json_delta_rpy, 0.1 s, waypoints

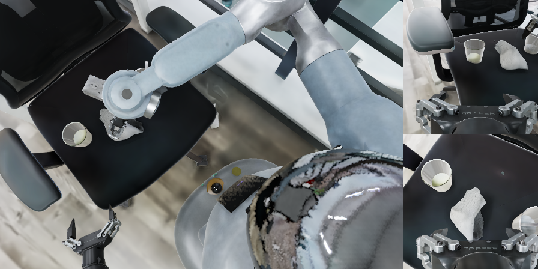R 458 91 587, 27 15 -95, 50 -86 1, 103. L 300 320 568, 78 -24 -58, -29 -96 0, 104. Camera 138 57 1385, 16 -13 -98, -63 -78 0

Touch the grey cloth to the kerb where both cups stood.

{"right": {"position": {"x": 0.9, "y": 7.2, "z": -1.6}, "rotation": {"roll": -0.5, "pitch": 1.7, "yaw": 1.1}}}
